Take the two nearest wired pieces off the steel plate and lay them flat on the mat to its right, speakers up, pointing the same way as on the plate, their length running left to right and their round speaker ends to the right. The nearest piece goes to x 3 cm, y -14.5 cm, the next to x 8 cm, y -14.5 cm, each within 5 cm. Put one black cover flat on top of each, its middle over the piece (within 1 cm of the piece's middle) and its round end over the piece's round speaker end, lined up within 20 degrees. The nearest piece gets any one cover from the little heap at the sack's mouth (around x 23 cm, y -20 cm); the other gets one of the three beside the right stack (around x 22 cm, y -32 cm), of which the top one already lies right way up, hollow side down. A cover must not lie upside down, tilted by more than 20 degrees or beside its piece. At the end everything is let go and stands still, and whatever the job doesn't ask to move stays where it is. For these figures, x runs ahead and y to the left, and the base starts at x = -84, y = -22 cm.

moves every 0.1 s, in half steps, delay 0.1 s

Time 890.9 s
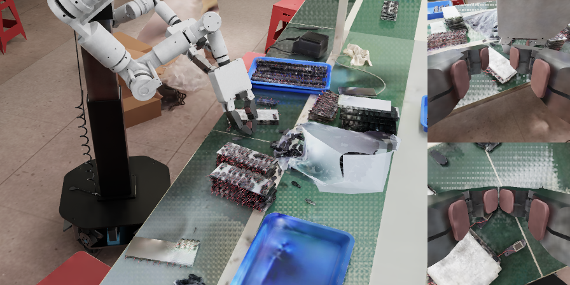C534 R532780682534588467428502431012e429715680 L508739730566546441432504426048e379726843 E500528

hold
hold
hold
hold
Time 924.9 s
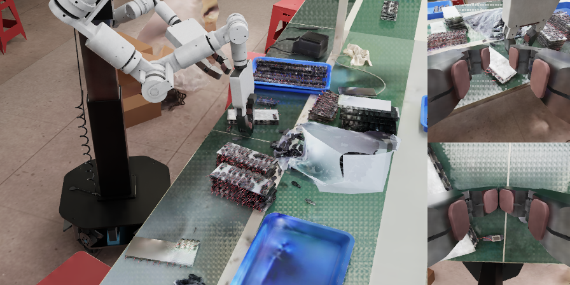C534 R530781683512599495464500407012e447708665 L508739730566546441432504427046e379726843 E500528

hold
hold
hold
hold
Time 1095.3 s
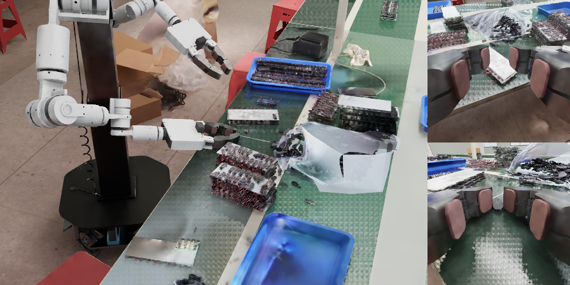C534 R519778676593522528528503404020e369706598 L508739730566546441432504427046e379726843 E500528

hold
hold
hold
hold
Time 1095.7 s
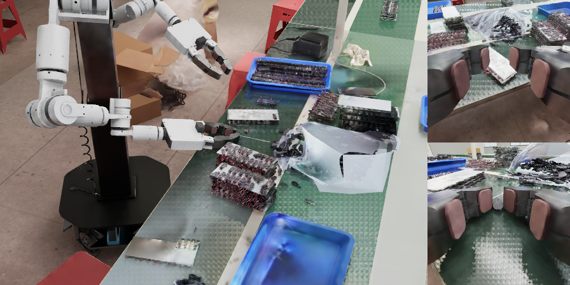C534 R519778676593522528528503404020e369706598 L508739730566546441432504427047e379726843 E500528

hold
hold
hold
hold
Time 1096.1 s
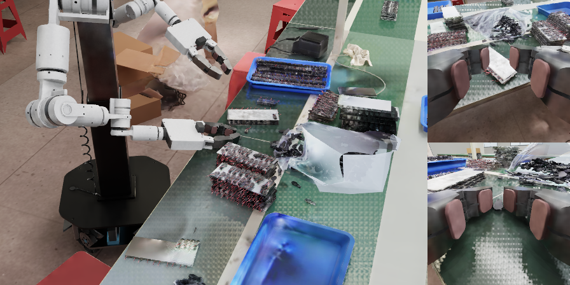C534 R519778676593522528528503404020e369706598 L508739730566546441432504427046e379726843 E500528

hold
hold
hold
hold
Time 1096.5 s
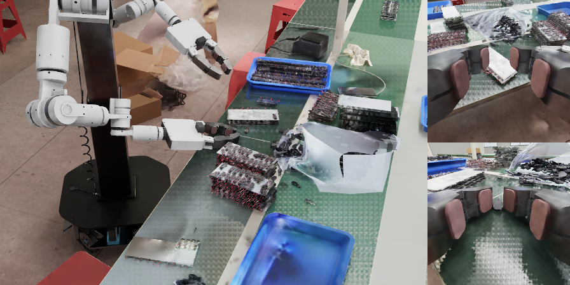C534 R519778676593522528528503404020e369706598 L508739730566546441432504427047e379726843 E500528

hold
hold
hold
hold
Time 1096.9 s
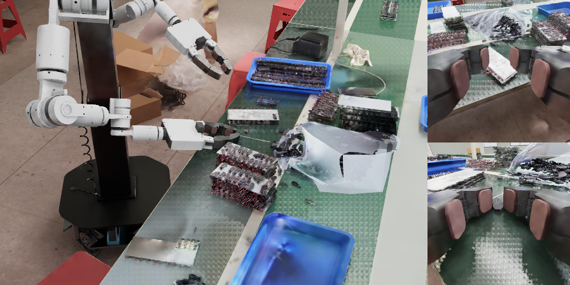C534 R519778676593522528528503404020e369706598 L508739730566546441432504427047e379726843 E500528

hold
R500498500
R500496500
R500490500
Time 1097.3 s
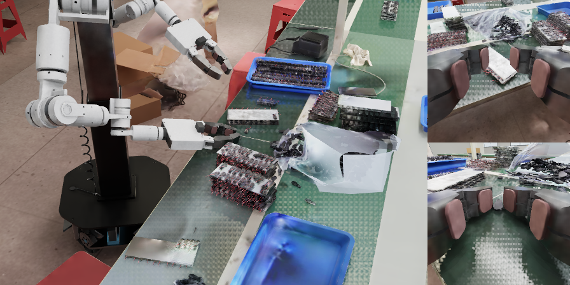C534 R519778676593522528528503404020e369706598 L508739730566546441432504427048e379726843 E500528

R500488500
R500492500
hold
hold
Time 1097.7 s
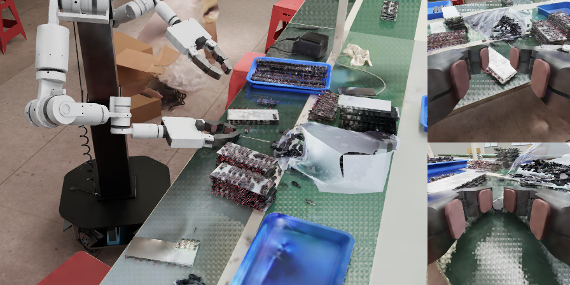C534 R519776677593522528528503404020e368706598 L508739730566546441432504427048e379726843 E500528

hold
hold
hold
hold
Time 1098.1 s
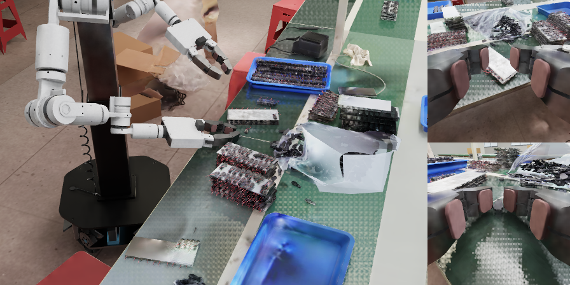C534 R519776677593522528528503404020e368706598 L508739730566546441432504427048e379726843 E500528

hold
hold
hold
hold
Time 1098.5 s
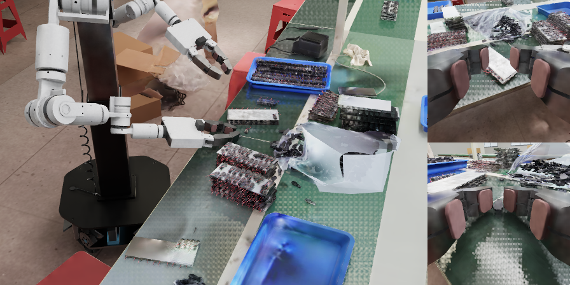C534 R519776677593522528528503404020e368706598 L508739730566546441432504427048e379726843 E500528

hold
hold
hold
hold
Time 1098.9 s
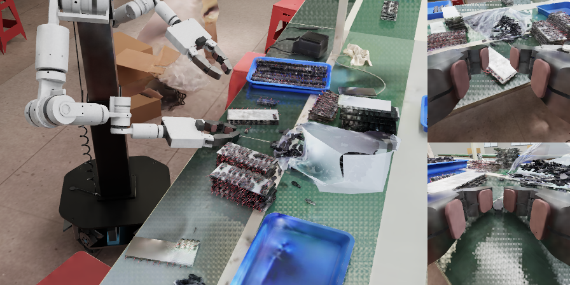C534 R519776677593522528528503404020e368706598 L508739730566546441432504427047e379726843 E500528

hold
hold
hold
hold
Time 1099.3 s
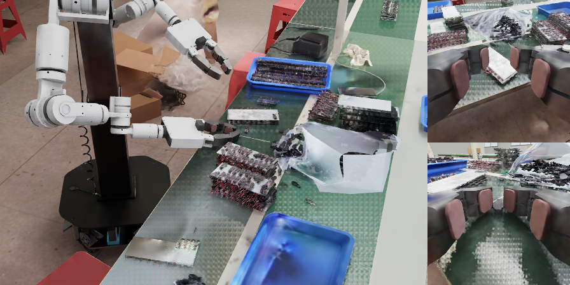C534 R519776677593522528528503404020e368706598 L508739730566546441432504427048e379726843 E500528

hold
hold
hold
hold
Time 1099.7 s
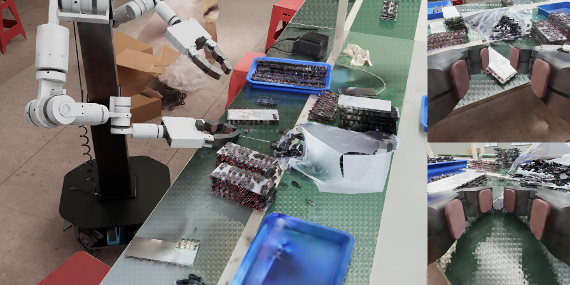C534 R519776677593522528528503404020e368706598 L508739730566546441432504427046e379726843 E500528

hold
hold
hold
hold
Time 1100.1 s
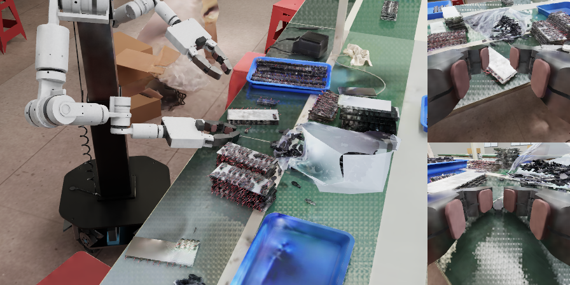C534 R519776677593522528528503404020e368706598 L508739730566546441432504427046e379726843 E500528

hold
hold
hold
hold
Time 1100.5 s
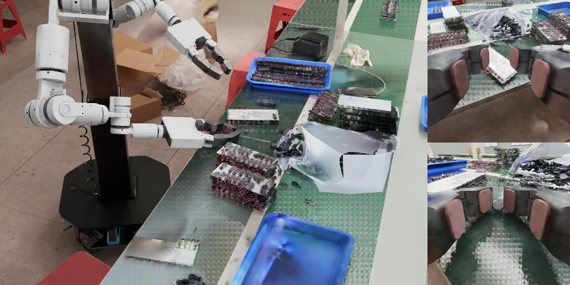C534 R519776677593522528528503404020e368706598 L508739730566546441432504427046e379726843 E500528

hold
hold
hold
hold
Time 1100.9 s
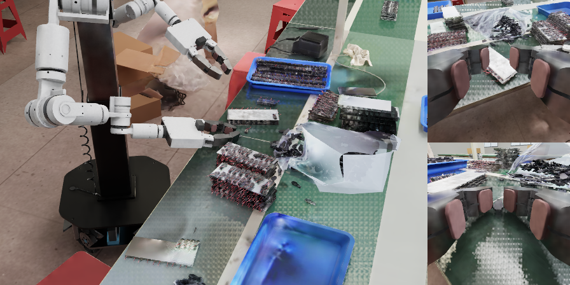C534 R519776677593522528528503404020e368706598 L508739730566546441432504427046e379726843 E500528

hold
hold
hold
hold
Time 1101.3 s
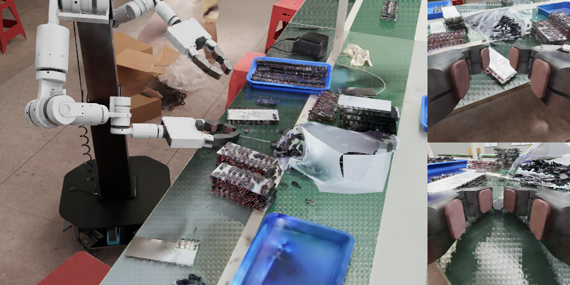C534 R519776677593522528528503404020e368706598 L508739730566546441432504427045e379726843 E500528

hold
hold
hold
hold
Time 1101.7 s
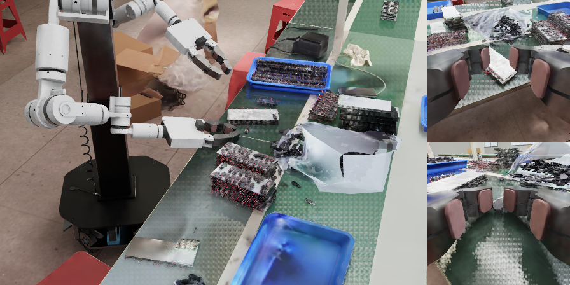C534 R519776677593522528528503404020e368706598 L508739730566546441432504427045e379726843 E500528

hold
hold
hold
hold
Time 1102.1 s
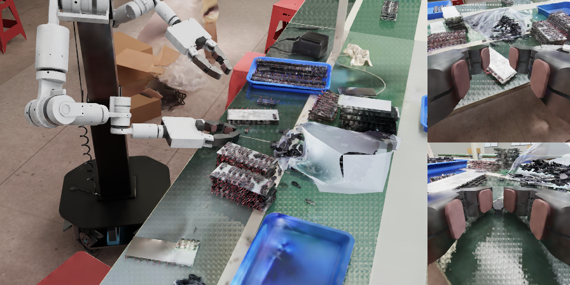C534 R519776677593522528528503404020e368706598 L508739730566546441432504427045e379726843 E500528

hold
hold
hold
hold
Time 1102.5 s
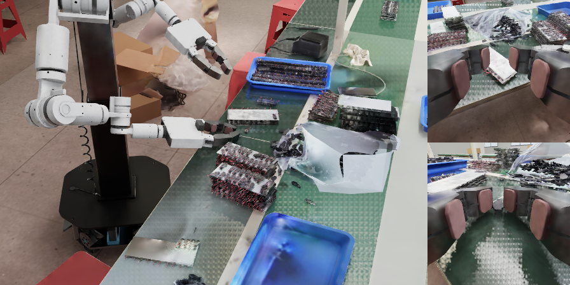C534 R519776677593522528528503404020e368706598 L508739730566546441432504427045e379726843 E500528

hold
hold
hold
hold
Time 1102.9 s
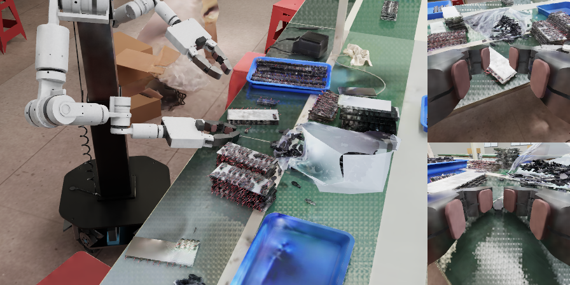C534 R519776677593522528528503404020e368706598 L508739730566546441432504427045e379726843 E500528

hold
hold
hold
hold
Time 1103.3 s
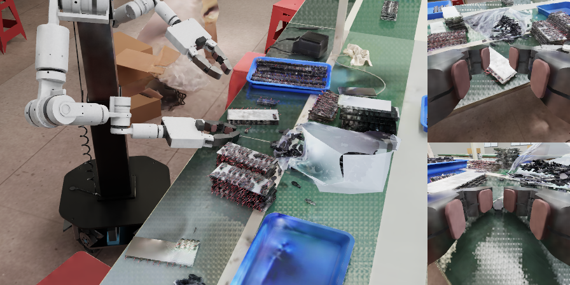C534 R519776677593522528528503404020e368706598 L508739730566546441432504427044e379726843 E500528

hold
hold
hold
hold
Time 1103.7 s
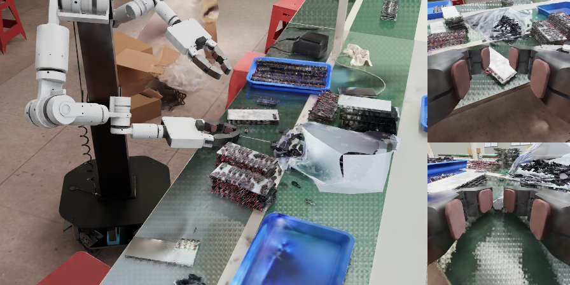C534 R519776677593522528528503404020e368706598 L508739730566546441432504427046e379726843 E500528

hold
hold
hold
hold
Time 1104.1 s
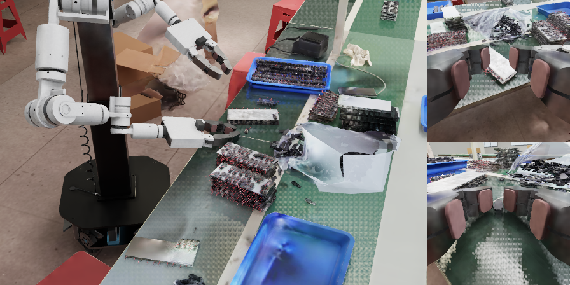C534 R519776677593522528528503404020e368706598 L508739730566546441432504427046e379726843 E500528

hold
hold
hold
hold
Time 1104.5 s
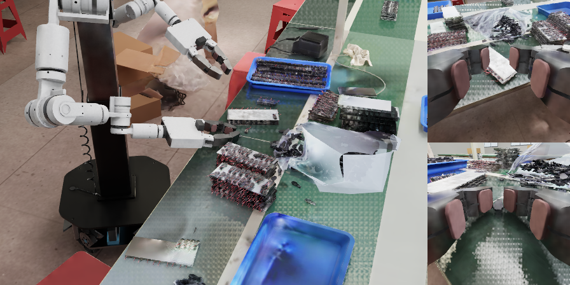C534 R519776677593522528528503404020e368705598 L508739730566546441432504427047e379726843 E500528

hold
hold
hold
hold
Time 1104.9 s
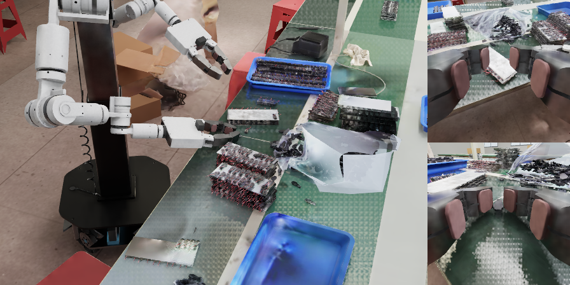C534 R519776677593522528528503404020e368705598 L508739730566546441432504427047e379726843 E500528

hold
hold
hold
hold
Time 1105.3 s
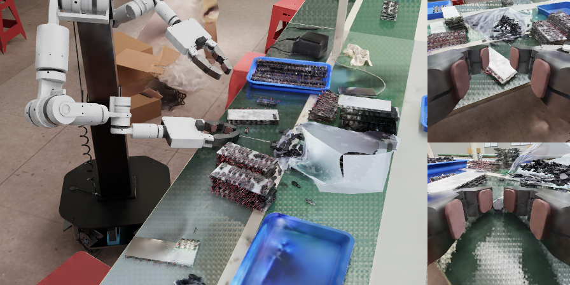C534 R519776677593522528528503404020e368705598 L508739730566546441432504427047e379726843 E500528

hold
hold
hold
hold
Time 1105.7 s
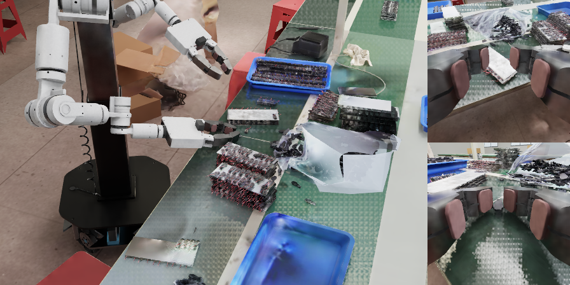C534 R519776677593522528528503404020e368705598 L508739730566546441432504427047e379726843 E500528

hold
hold
hold
hold
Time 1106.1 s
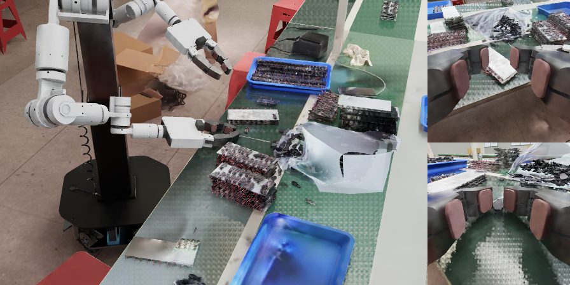C534 R519776677593522528528503404020e368705598 L508739730566546441432504427048e379726843 E500528

hold
hold
hold
hold
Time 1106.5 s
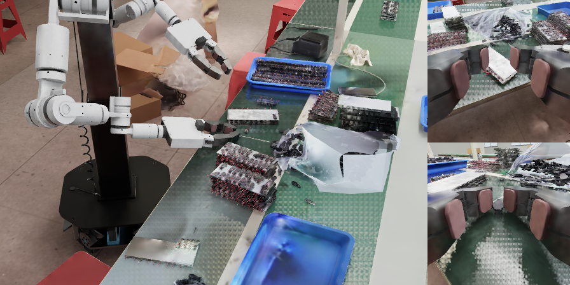C534 R519776677593522528528503404020e368705598 L508739730566546441432504427048e379726843 E500528

hold
hold
hold
hold
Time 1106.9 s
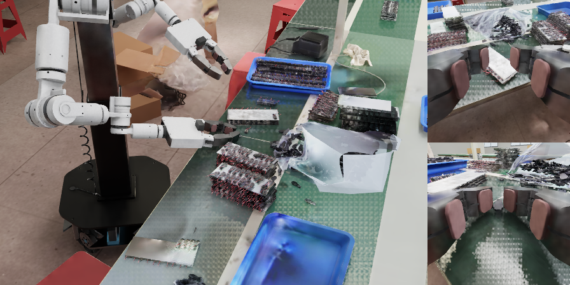C534 R519776677593522528528503404020e368705598 L508739730566546441432504427048e379726843 E500528

hold
hold
hold
hold
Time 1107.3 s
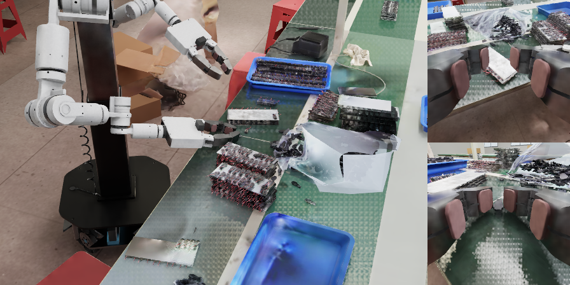C534 R519776677593522528528503404020e368705598 L508739730566546441432504427047e379726843 E500528

hold
hold
hold
hold
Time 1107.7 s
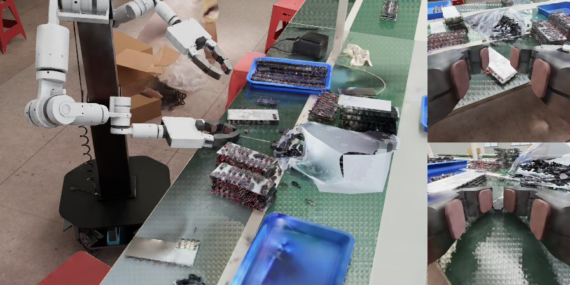C534 R519776677593522528528503404020e368705598 L508739730566546441432504427047e379726843 E500528

hold
hold
hold
hold
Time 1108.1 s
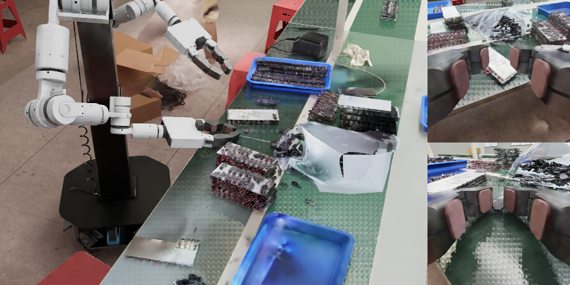C534 R519776677593522528528503404020e368705598 L508739730566546441432504427047e379726843 E500528

hold
hold
hold
hold
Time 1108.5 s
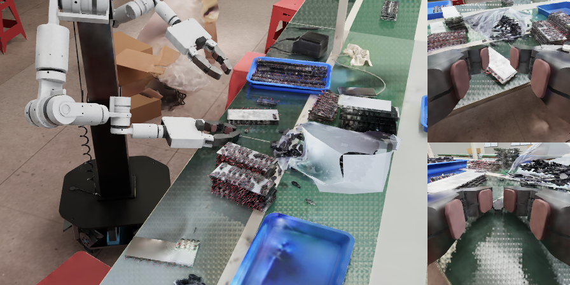C534 R519776677593522528528503404020e368705598 L508739730566546441432504427046e379726843 E500528

hold
hold
hold
hold
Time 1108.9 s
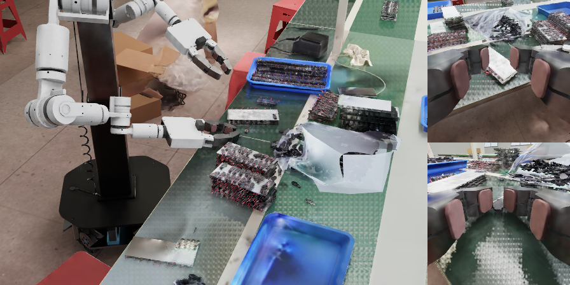C534 R519776677593522528528503404020e368705598 L508739730566546441432504427046e379726843 E500528

hold
hold
hold
hold
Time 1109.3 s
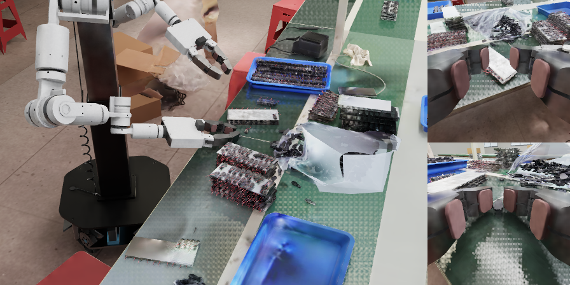C534 R519776677593522528528503404020e368705598 L508739730566546441432504427046e379726843 E500528

hold
hold
hold
hold
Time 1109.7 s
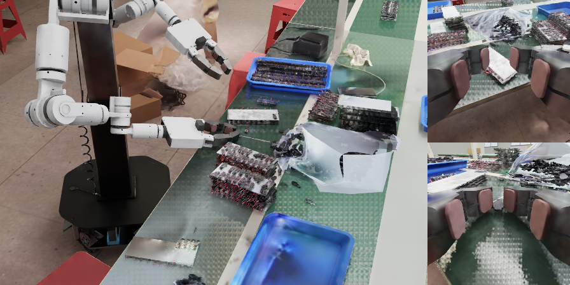C534 R519776677593522528528503404020e368705598 L508739730566546441432504427046e379726843 E500528

hold
hold
hold
hold
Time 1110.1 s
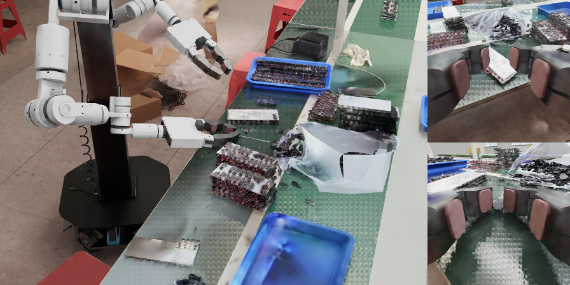C534 R519776677593522528528503404020e368705598 L508739730566546441432504427045e379726843 E500528

hold
hold
hold
hold
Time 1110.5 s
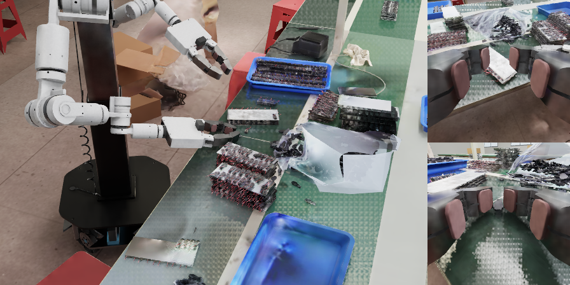C534 R519776677593522528528503404020e368705598 L508739730566546441432504427045e379726843 E500528

hold
hold
hold
hold
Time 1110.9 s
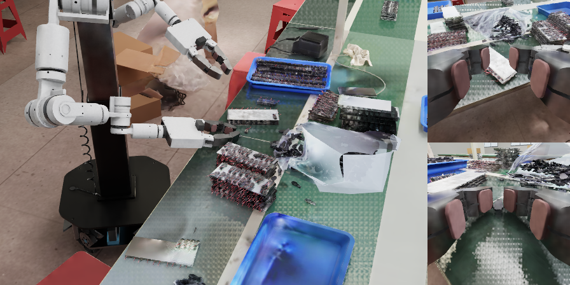C534 R519776677593522528528503404020e368705598 L508739730566546441432504427045e379726843 E500528

hold
hold
hold
hold
